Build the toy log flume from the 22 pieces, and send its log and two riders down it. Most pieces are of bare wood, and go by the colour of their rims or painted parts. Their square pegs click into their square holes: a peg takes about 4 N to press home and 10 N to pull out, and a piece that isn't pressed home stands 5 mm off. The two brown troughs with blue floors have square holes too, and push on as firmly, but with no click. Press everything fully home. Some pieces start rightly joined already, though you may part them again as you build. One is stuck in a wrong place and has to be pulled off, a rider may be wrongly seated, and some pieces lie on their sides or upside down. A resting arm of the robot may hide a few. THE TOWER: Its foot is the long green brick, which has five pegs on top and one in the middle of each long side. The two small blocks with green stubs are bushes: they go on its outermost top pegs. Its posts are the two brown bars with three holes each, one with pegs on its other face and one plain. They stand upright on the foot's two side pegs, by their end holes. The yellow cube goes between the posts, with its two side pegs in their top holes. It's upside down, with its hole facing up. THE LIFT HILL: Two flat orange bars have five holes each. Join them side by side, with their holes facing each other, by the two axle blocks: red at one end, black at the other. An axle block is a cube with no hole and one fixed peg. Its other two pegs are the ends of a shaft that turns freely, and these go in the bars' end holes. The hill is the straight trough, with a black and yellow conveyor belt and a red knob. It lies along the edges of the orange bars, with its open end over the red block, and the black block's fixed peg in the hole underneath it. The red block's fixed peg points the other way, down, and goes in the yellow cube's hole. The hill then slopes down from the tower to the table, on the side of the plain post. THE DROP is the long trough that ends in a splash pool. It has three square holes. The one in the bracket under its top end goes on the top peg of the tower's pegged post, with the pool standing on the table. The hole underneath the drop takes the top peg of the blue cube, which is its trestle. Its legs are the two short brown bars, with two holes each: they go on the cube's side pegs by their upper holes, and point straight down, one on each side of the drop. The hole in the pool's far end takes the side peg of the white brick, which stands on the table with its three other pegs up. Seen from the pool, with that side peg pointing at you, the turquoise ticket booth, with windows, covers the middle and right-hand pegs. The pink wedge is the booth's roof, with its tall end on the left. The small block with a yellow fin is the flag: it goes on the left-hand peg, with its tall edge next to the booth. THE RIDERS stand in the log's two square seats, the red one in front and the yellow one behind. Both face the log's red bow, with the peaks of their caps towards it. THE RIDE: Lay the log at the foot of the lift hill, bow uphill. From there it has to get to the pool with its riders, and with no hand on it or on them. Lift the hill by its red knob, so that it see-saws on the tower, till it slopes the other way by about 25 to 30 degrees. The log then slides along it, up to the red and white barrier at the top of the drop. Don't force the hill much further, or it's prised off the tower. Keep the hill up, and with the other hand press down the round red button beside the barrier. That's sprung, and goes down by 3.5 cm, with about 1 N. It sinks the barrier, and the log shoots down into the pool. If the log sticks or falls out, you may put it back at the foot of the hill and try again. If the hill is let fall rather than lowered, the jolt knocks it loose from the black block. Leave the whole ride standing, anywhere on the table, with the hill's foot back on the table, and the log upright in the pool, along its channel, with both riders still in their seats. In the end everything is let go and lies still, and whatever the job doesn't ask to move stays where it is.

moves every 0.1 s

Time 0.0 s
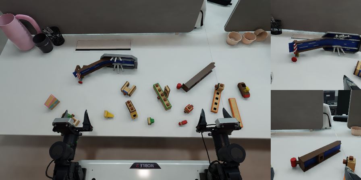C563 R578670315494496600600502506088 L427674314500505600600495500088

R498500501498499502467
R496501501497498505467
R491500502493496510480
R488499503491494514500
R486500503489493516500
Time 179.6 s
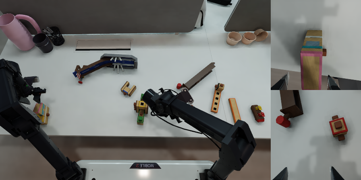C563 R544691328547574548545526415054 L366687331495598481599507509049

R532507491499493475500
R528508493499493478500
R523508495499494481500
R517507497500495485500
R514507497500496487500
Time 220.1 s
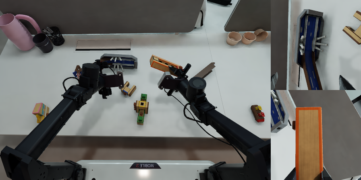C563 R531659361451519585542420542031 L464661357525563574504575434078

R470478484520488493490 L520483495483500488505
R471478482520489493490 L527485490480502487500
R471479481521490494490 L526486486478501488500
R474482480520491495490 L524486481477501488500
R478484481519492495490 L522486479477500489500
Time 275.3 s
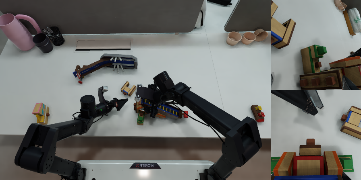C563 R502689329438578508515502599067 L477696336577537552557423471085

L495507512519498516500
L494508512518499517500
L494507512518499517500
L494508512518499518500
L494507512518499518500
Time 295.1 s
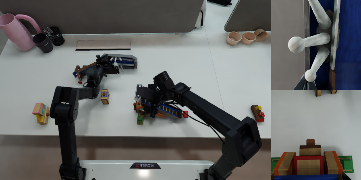C563 R502689330437577508515502599067 L453686404526504597500600495004

hold
hold
hold
hold
hold
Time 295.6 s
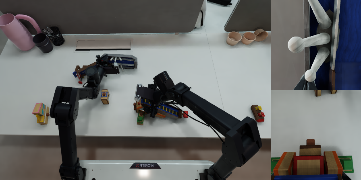C563 R502689330437577508515502599067 L453686404526504597501600496005

hold
L500495499
L500491497
L499479494
L499468491499500499496
L498459494497499493496
L497458497493497487496
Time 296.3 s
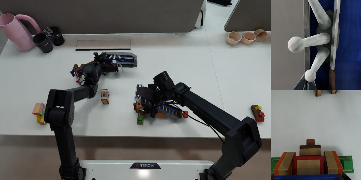C563 R502689330437577508515502599067 L453677402526508596505599491005

L496468500489496483496
L494475502487495482496
L494479502487495482496
L494481501487494482496
L495481500488493481496
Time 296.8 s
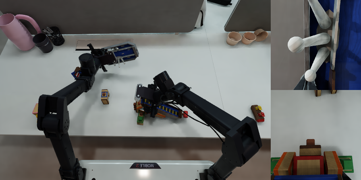C563 R502689330437577508515502599067 L451670402522522595530591472004

L494483500488493481496
L494486499488492481496
L493488498488492482496
L492490497489491482496
L492490496489490482496
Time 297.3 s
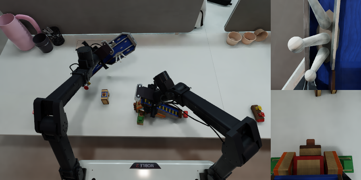C563 R502689330437577508515502599067 L448669402518536591556573460004

L492491496489489482496
L492492495489489482496
L492493494490489483496
L492494494490488483496
L492494493490488483496
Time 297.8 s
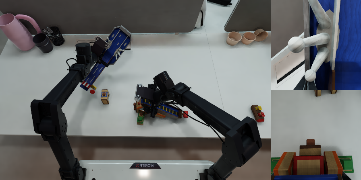C563 R502689330437577508515502599067 L445670400513550586578548460005

L492494493490488483496
L492496492490487483496
L492497492490486484496
L493498492490486484496
L492499491490485484496
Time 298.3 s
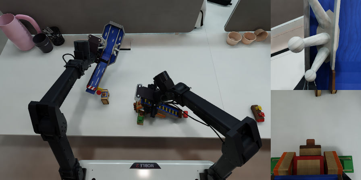C563 R502689330437577508515502599067 L442672396509561579593523471005

L492501490490484485496
L492504490489484486496
L493503490489484486496
L493504489489484486496
L492503488490483486496
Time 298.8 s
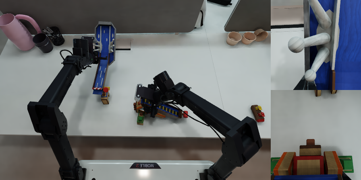C563 R502689330437577508515502599067 L439674391505572569600500493005

L492503488490483487496
L492503487490482487496
L492502486490482488496
L492502485490481488496
L492502485490481489496
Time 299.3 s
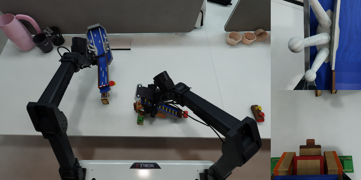C563 R502689330437577508515502599067 L437677385502581558597484520005

L492502484490481490496
L492503483490481490496
L492503482491480491496
L492503482491480491496
L492502482491479492496
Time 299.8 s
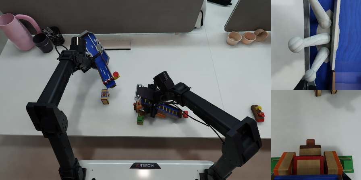C563 R502689330437577508515502599067 L434679378498589546584476549005

L492502482491479492496
L491503481490479493496
L491504480490479494496
L491504479491478495496
L491505478491478495496
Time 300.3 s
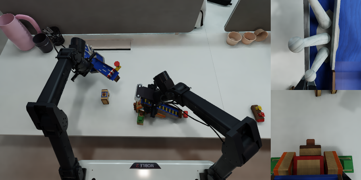C563 R502689330437577508515502599067 L432681371495594533562477575005

L491505478491478496496
L491506477491478496496
L491507477491478497496
L491508476490478498496
L490510475490477499496
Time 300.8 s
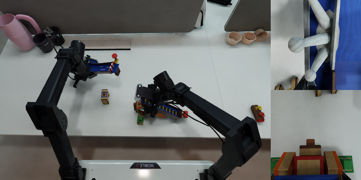C563 R502689330437577508515502599067 L430684363493598520533484593005

L490513475490477500496
L490516475490477500496
L490517474490478501496
L491516476492481502496
L492513479493484502496
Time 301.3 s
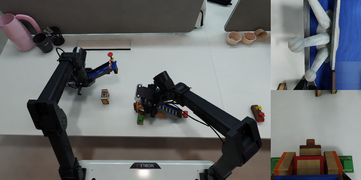C563 R502689330437577508515502599067 L428692355490599505502495600005

L493509483495487502496
L493506486496489502496
L493506486496491503496
L493506487496491503496
L493507487496492503496
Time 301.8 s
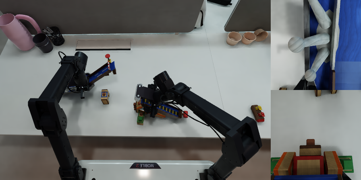C563 R502689330437577508515502599067 L428697351489599499488499599005

L493507488496493503496
L494508489496494503496
L494509490497496503496
L494511491497497502496
L495509492497498502496
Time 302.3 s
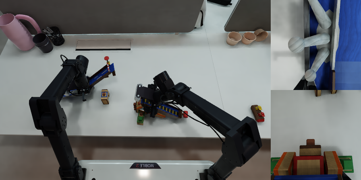C563 R502689330437577508515502599067 L427701349488599497482500598005

L495506493497499502496
L496506493497499502496
L496507492497499502496
L496507492497500502496
L496505492497500502496
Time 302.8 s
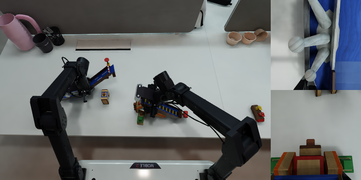C563 R502689330437577508515502599067 L427705349488599497481500598005

L496503493497500502496
L496501493497500502496
L496500493497500502496
L496500492497500502496
L496499492497499502496
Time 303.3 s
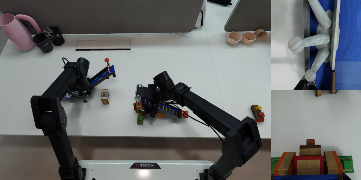C563 R502689330437577508515502599067 L427706349488599498481500598005

L496499492496499502496
L496499494497500502496
L497499496
L498499499
hold
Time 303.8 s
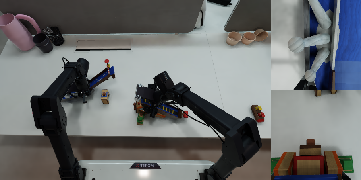C563 R502689330437577508515502599067 L426705348487599495481503598005

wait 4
L500501500
L500503501
L500506501501499500496
L500509501
L500508500
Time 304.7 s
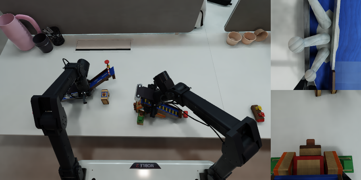C563 R502689330437577508515502599067 L426707348487599495481502598005

L500507501502499501496
L500509501
L501508501
L501507501
L501508500
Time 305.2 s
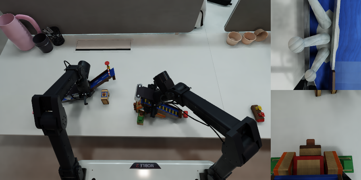C563 R502689330437577508515502599067 L426710348486599497480500598005

L501506500
L501505501
L501504500
L501503500
L501502500
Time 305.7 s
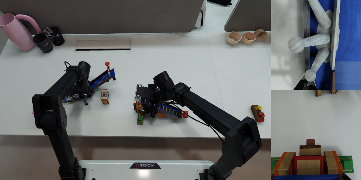C563 R502689330437577508515502599067 L426711348486599497480500598005

L501502500
L501502500
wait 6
L500500500500500500518
L500499500500500500518
L500500500500500500515
L501500499
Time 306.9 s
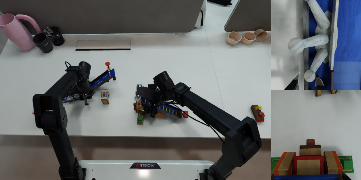C563 R502689330437577508515502599067 L426711348485599497480500598021

L501494499
L502489500
L504478500499503498500
L506470499498507497500
L507470498496513494540
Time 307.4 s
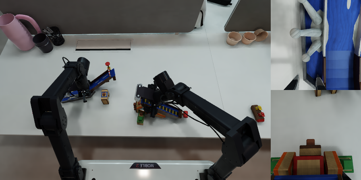C563 R502689330437577508515502599067 L427703350486599498484500599028

L507476496495518492540
L506482495494521491540
L505484496495522491521
L505487497496522490509
L505490496495522490500
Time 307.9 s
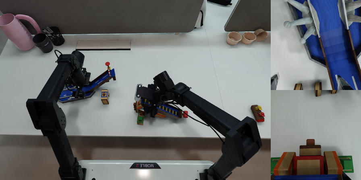C563 R502689330437577508515502599067 L428694349497600495515505599074

L504492496496522490500
L505494496497523490500
L505495497498523489500
L506496498499522489500
L505497498500522489500
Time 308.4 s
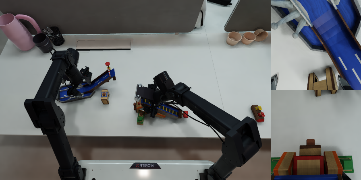C563 R502689330437577508515502599067 L428690349509599492547503588074

L505497498501522489500
L505498499501522489500
L506498500502522489500
L506499500503521489500
L506498500503521488500
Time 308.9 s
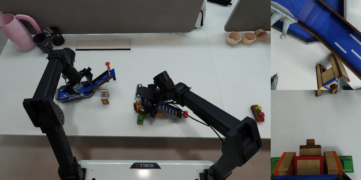C563 R502689330437577508515502599067 L428690350519598491572492569074

L505498500504521488500
L505499500505521488500
L505499501506521488500
L505498502507521488500
L506498502507520488500
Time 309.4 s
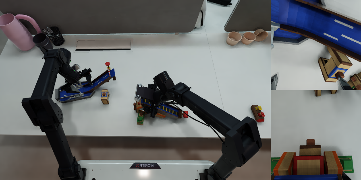C563 R502689330437577508515502599067 L428689351530595491586477545074

L506498502508520488500
L505498502509520488500
L505497502509519488500
L505496503510519488500
L506496503511519488500
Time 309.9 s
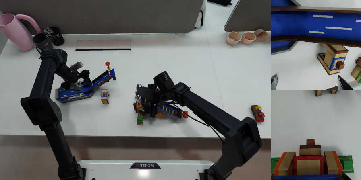C563 R502689330437577508515502599067 L428689352542591493591459512074

L505496503512519488500
L505496503512518488500
L504495504513518488500
L504495504513517488500
L504495504514517488500
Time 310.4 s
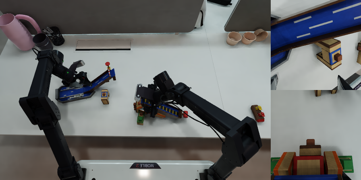C563 R502689330437577508515502599067 L428688354552585496583448479074

L505495504515517488500
L504495505516516488500
L504495506516515489500
L503496506517515489500
L503496507517515489500
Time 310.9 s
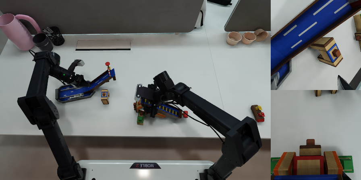C563 R502689330437577508515502599067 L428688357562579501568447449074

L502496507518514489500
L502497506518514489500
L502497507519513489500
L502498507519513490500
L501499508520512490500
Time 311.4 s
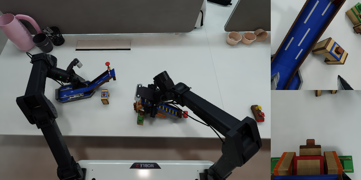C563 R502689330437577508515502599067 L427688360571571506549458424074

L501501507521512490500
L500503507521511491500
L500503508522510491500
L500504509522510491500
L500506508522510491500
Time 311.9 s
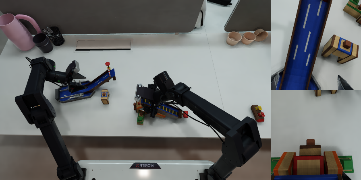C563 R502689330437577508515502599067 L426691362577562512533477408074

L501507507521508492500
L503507507521507493500
L506504508517505494500
L508502507512503495500
L508500505507502495500
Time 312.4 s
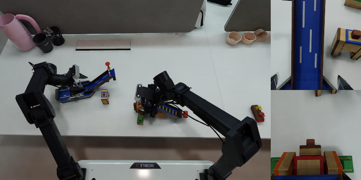C563 R502689330437577508515502599067 L427696365582555517521500402074

L509499504504501495500
L509499504503500495500
L510500503502499495500
L509498503501499495500
L507495503502499496500
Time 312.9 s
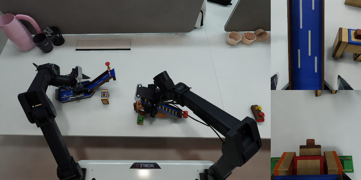C563 R502689330437577508515502599067 L430698365582554517519502402074

L505493503502499496500
L504493502502499496500
L504492502501499496500
L504492502501499496500
L503492502502499496500
